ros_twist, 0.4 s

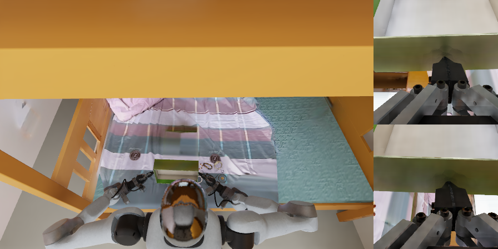R 363 -74 179, 59 80 -7, 8 2 100, 0. L 360 218 178, 58 -81 -7, -9 2 -100, 0. Camera -95 -12 1428, 55 3 -83, 5 -100 0

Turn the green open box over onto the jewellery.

right_twist: {linear: {x: -0.009, y: -0.054, z: 0.008}, angular: {x: -0.03, y: -0.58, z: 0.33}}
right_gripper: {position: 0.000}
left_twist: {linear: {x: -0.011, y: -0.052, z: 0.008}, angular: {x: 0.02, y: -0.58, z: -0.34}}
left_gripper: {position: 0.000}
